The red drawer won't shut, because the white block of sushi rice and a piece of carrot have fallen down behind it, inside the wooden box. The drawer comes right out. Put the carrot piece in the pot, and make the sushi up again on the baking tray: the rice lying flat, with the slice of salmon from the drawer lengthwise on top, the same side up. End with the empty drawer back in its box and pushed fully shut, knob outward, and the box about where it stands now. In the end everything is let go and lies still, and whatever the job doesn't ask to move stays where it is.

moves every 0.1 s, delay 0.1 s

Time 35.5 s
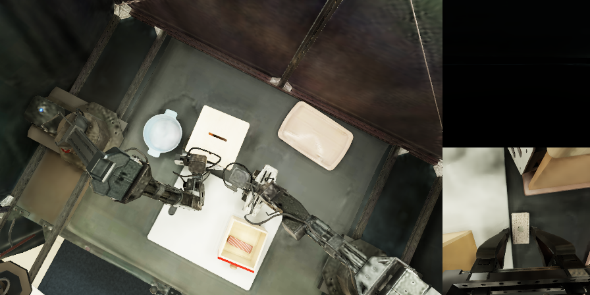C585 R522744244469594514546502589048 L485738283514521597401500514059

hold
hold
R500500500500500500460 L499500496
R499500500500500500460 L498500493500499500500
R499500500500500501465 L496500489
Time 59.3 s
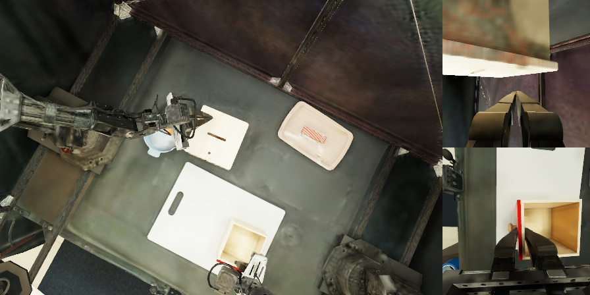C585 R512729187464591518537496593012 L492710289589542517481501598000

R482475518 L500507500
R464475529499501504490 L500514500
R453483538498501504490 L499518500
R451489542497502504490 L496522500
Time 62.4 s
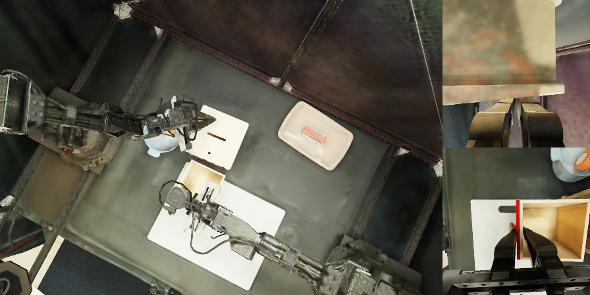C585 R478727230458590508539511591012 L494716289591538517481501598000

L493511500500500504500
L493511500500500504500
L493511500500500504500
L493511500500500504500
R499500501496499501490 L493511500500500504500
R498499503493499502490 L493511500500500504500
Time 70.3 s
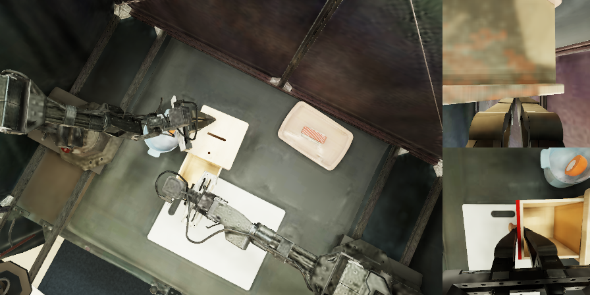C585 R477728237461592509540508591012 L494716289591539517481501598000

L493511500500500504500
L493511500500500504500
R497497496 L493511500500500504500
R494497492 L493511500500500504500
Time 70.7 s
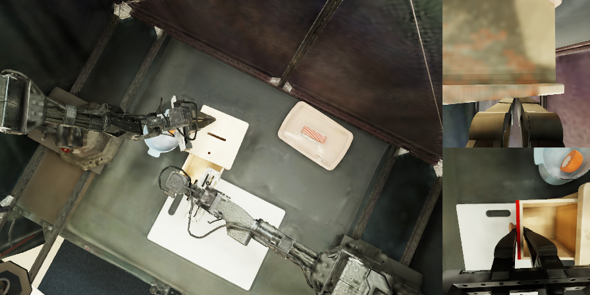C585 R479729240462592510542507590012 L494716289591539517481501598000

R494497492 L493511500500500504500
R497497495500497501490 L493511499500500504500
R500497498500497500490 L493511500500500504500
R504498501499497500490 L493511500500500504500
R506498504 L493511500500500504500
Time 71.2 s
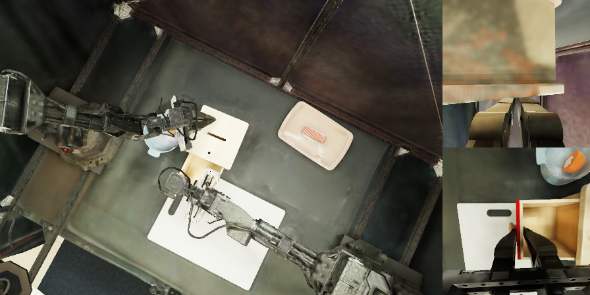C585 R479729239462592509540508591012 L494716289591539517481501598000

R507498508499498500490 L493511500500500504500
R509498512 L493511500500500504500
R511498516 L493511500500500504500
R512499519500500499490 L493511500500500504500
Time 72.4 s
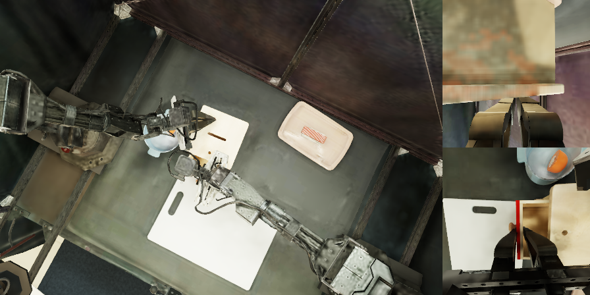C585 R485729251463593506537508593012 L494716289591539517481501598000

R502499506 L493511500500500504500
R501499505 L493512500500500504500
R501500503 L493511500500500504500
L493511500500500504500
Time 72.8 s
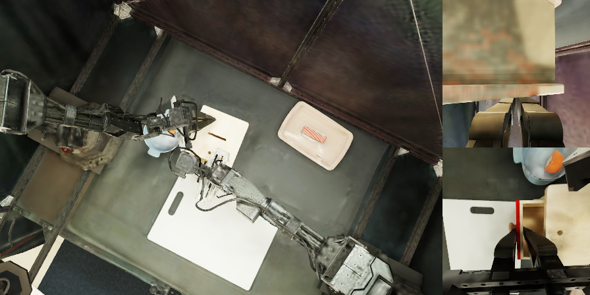C585 R486729252463593507537508592012 L494716289591539517481501598000

L493512500500500504500
L493512500500500504500
L493511500500500504500
L493511500500500504500
L493511500500500504500
R500499500500500501514 L493511500500500504500
R500499501500500501508 L493511500500500504500
R500499500500500500506 L493511500500500504500
R499499498 L493512500500500504500
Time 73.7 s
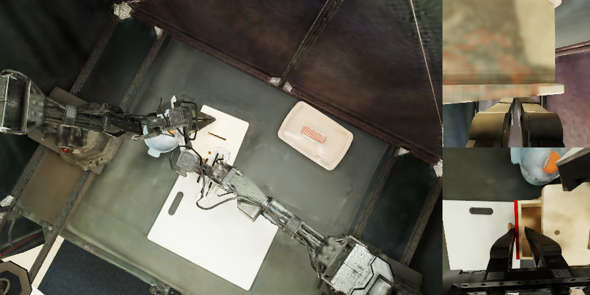C585 R486729253463592507538508592020 L494716289591539517481501598000

R499500497 L493512500500500504500
R499499498 L493511500500500504500
R504488496 L494511500500500504500
R509476495 L493512500500500504500
R510467493501502501500 L493511500500500504500
R510465492501506502500 L493511500500500504500
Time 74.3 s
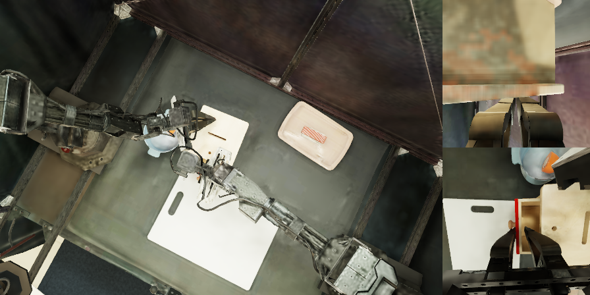C585 R488722252463592508539508592020 L494716289591539517481501598000

R503478488503512502500 L493511500500500504500
R495490484504517502500 L493511500500500504500
R488498480506518503495 L493512500500500504500
R486500478507517503495 L493512500500500504500
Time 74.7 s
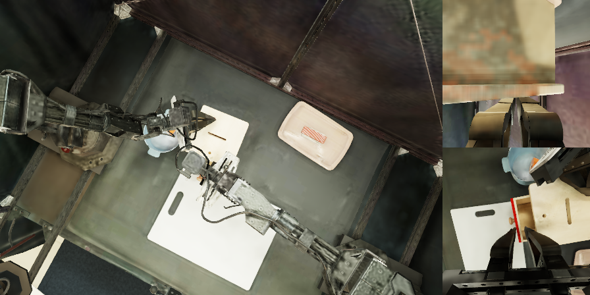C585 R488719249463591521560506580017 L494716289591539517481501598000

R487502480508517504494 L493511500500500504500
R488502483509517504500 L493511500500500504500
R488505484510516505500 L493512500500500504500
R489510484511515505500 L494510500500500504500
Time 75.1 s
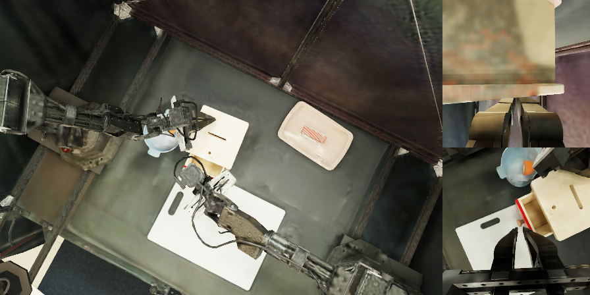C585 R485720244465587536576504565012 L494716289591539517481501598000

R489517486513513505500 L494510500500500504500
R490524488514512505500 L493511500500500504500
R492531489515511504494 L493511500500500504500
R492532489516510504494 L493511500500500504500
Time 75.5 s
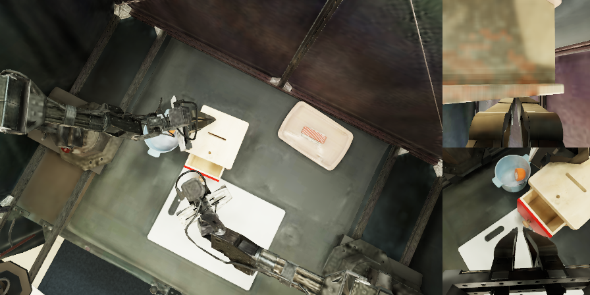C585 R481727241467575558589504545006 L494716289591539517481501598000

R493533490516510504500 L493511500500500504500
R493531491517510504500 L493511500500500504500
R500523502513507501496 L493511500500500504500
R506514511509503499500 L493511500500500504500
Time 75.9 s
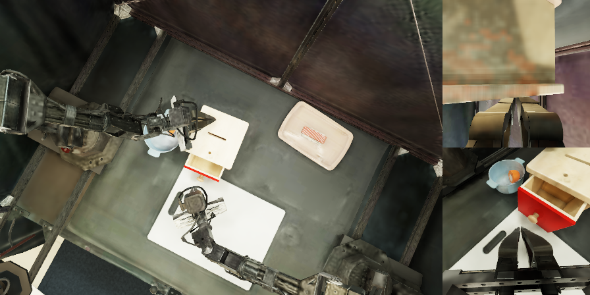C585 R479736239471563572594504535000 L494716289591539517481501598000

R509505519505501499500 L493511500500500504500
R512503524 L494511500500500504500
R514504523 L493511500500500504500
R514504522 L493512500500500504500
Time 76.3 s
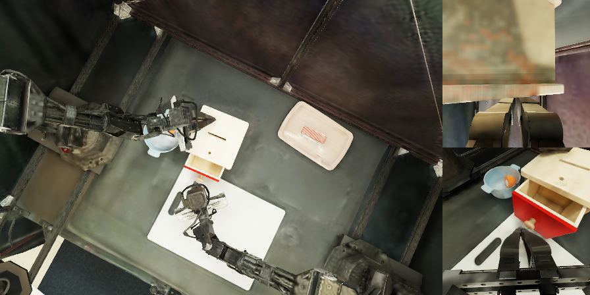C585 R482736246471561574594503534000 L494716289591539517481501598000

R514502522 L493511500500500504500
R513500523 L493511500500500504500
R512499520 L493511500500500504500
R511498516 L493511500500500504500
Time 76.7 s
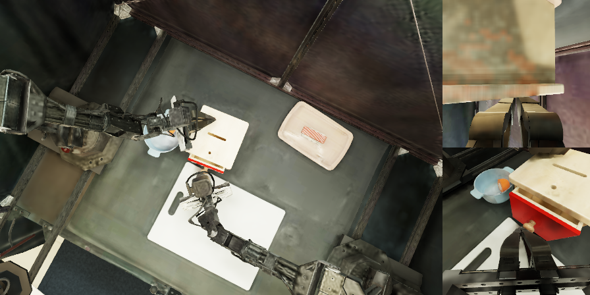C585 R485737254472561574594503534000 L494716289591539517481501598000

R510499514 L494511500500500504500
R508497512 L493511500500500504500
R507497509 L494511500500500504500
R505497504 L493512500500500504500
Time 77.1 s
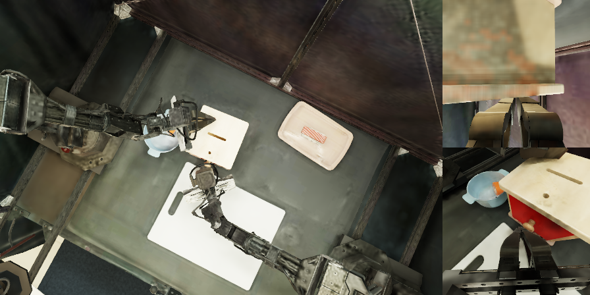C585 R487737258472561574594503534000 L494716289591539517481501598000

R504497501 L493511500500500504500
R503497500 L493512500500500504500
R503497501 L493511500500500504500
R503496501 L494511500500500504500
R503498501 L493511500500500504500
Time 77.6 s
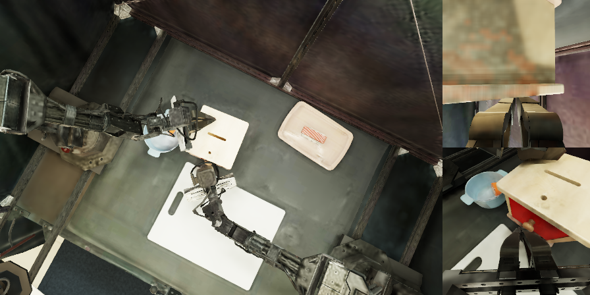C585 R487737258472561574594502534000 L494716289591539517481501598000

R502498501 L493511500500500504500
R502499501 L493511500500500504500
R502499501 L494511500500500504500
L494511500500500504500
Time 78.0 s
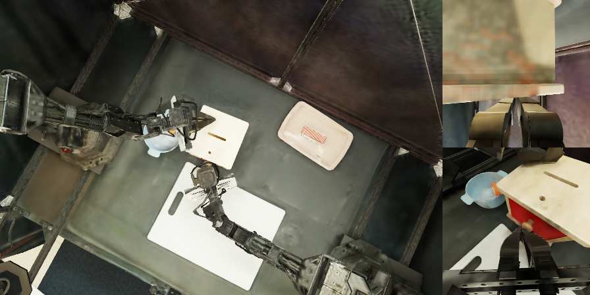C585 R487736258471561574594502535000 L494716289591539517481501598000

L493511500500500504500
L493511500500500504500
L493511500500500504500
R501500503 L493511500500500504500
R502501506 L493511500500500504500
R502500505 L493511500500500504500
R502500504 L493511500500500504500
R502501504 L493511500500500504500
R502500504 L494511500500500504500
R503500504 L493511500500500504500
R503500504 L493511500500500504500
R502500504 L493511500500500504500
R503501504 L494511500500500504500
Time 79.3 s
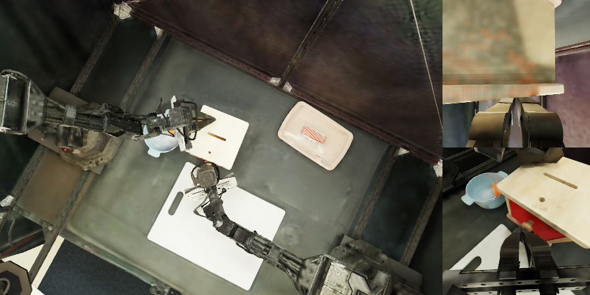C585 R487736258471561574594502535000 L494716289591539517480502598000

R503501504 L494511500500500504500
R503501504 L493512500500500504500
R502500503 L493511500500500504500
R502500503 L493511500500500504500
R502500503 L494511500500500504500
R502500503 L493511500500500504500
R502500503 L493511500500500504500
R502501503 L493511500500500504500
R501500502 L494511500500500504500
L494511499500501504500
L494511499500501504500
L494511499500501504500
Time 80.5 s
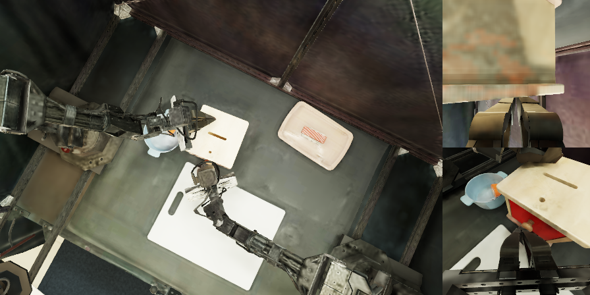C585 R488736259471561574594502535000 L494716290591539518481501598000

L493512499500500504500
L494511499500500503500
L494511498500500504500
R499500498 L494511497500501504500
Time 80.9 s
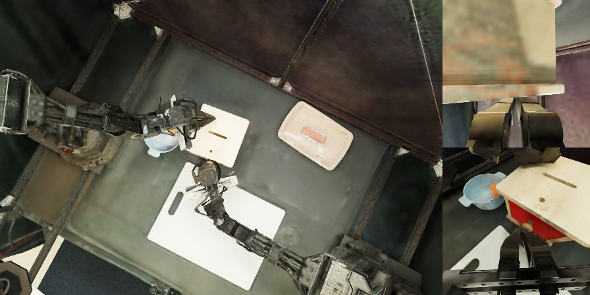C585 R488736259472561574594502534000 L494716290591538518480501598000

R498501498 L494511497500501504500
R498500498 L494511497500501504500
R499500498 L494511497500501504500
R497499488500499500514 L494501497500501504500
R496497478499500500505 L494492497500501504500
R498487465499498500508 L488483497500498503514
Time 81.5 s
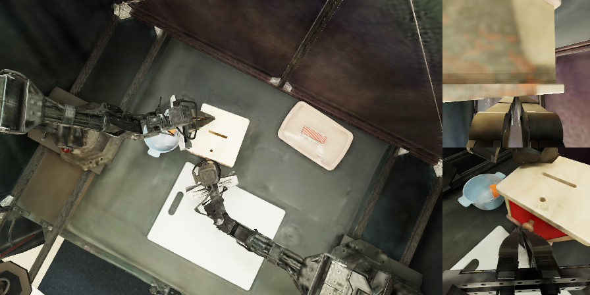C585 R490736259474561575595501531005 L492716290589542518480500598002

R499479452499496500505 L486472497500495500507
R498471441499493500521 L477474496500489496512
R499468436499492500516 L467482496499484495508
R500471443498493500518 L462487497500481495517
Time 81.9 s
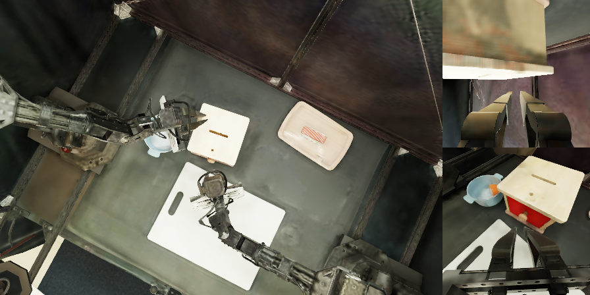C585 R494727248474561575595501532025 L485710288587541528470499595015

R501476450498493500511 L460490500500480496512
R498487464499494500506 L461491502501480496516
R494497474499495500500 L463492502501481496510
R492502479499495499500 L476494502501488497505
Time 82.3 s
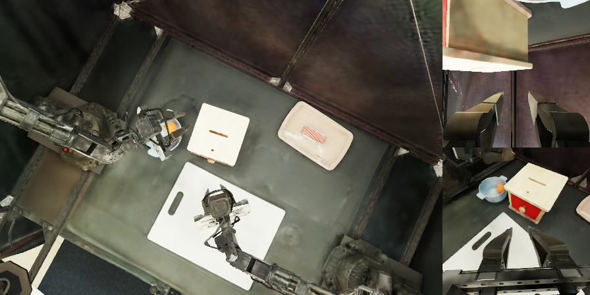C585 R496720240472562574594502534035 L472707287580537547449501586035

R491503480499495499500 L489496502501495499500
R490502480499494500500 L497497504
R490502480499494500500 L499498503
R492502484500496500500 L500498502
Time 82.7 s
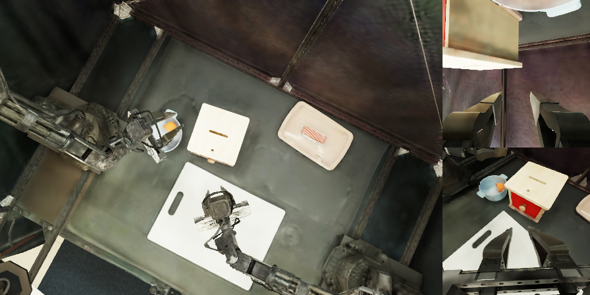C585 R495721237471562572593502536035 L469706287579537550446501584035

R495501491 L500498502
R498501496 L500498501
L500498501
hold
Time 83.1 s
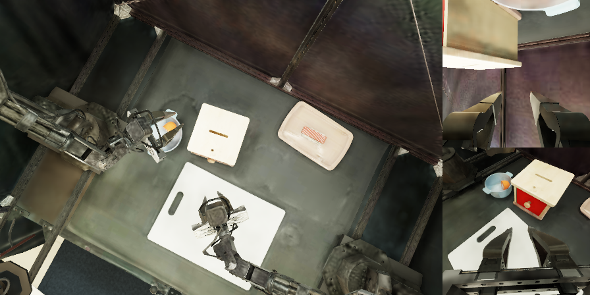C585 R494721235469562572593502538035 L469706288578536550446501584035

hold
hold
hold
hold
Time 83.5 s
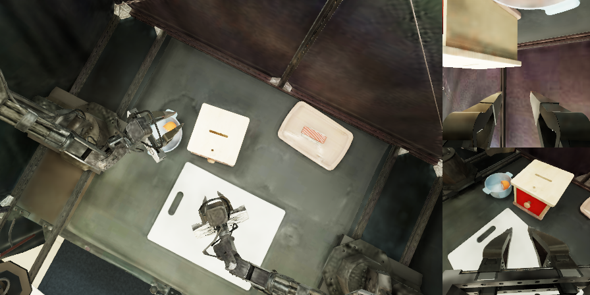C585 R494721236469562572593502538035 L469706288579536550446501584035

hold
hold
hold
hold
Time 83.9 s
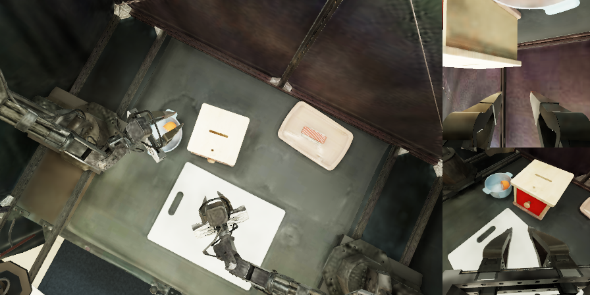C585 R494721236469562572593502538035 L469706288579536550446501584035

hold
hold
hold
hold
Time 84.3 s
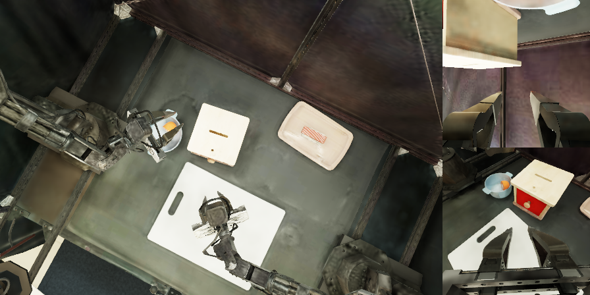C585 R494721236469562572593502538035 L469706288579536550446501584035

done
